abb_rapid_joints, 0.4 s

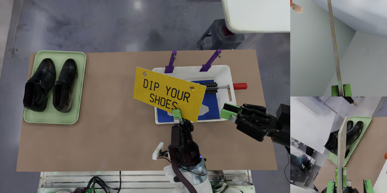R joints -40 -63 23 -158 91 87 -51, 373 -217 385, 41 84 -34, 53 -53 -66, 36. L joints -83 24 5 -112 102 71 99, 379 -99 321, 89 25 38, -45 54 71, 5. Camera 305 3 847, 23 -1 -97, -2 -100 0
T_ROB_R: MoveAbsJ [-40.5,-63.2,23.5,-157.7,91.4,87.3,-51.5], vmax, fine, tool0;
T_ROB_R: g_MoveTo 35.9;
T_ROB_L: MoveAbsJ [-83.2,24.1,5.4,-111.8,102.0,71.5,98.7], vmax, fine, tool0;
T_ROB_L: g_MoveTo 5.0;

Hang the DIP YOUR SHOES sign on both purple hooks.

T_ROB_R: MoveAbsJ [-39.4,-66.6,24.2,-157.7,91.8,88.1,-45.2], vmax, fine, tool0;
T_ROB_R: g_MoveTo 36.0;
T_ROB_L: MoveAbsJ [-83.5,24.0,5.7,-111.6,102.4,70.6,98.6], vmax, fine, tool0;
T_ROB_L: g_MoveTo 0.0;
